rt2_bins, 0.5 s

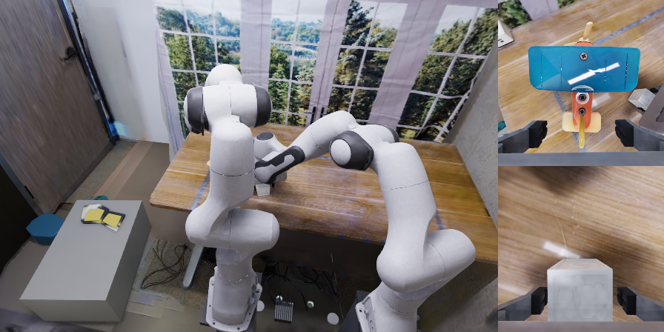R 465 223 40, -1 -2 -100, 35 -94 2, 78. L 565 440 214, 15 -8 -99, -49 -87 0, 78. Camera -477 111 1025, 73 14 -67, 19 -98 0

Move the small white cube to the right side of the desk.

0 128 128 127 128 128 128 0 129 128 128 128 128 128 0
